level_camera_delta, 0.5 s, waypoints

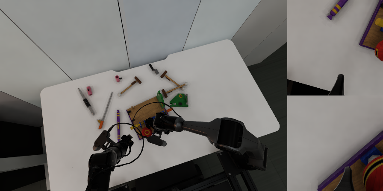R 78 860 94, -1 100 2, -95 -2 32, 72. L -84 726 -6, 17 97 19, 61 -26 75, 64. Camera 916, 0 95 31, 100 0 0

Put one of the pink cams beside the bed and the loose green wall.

R500464500500501501501 L490509600524516509480
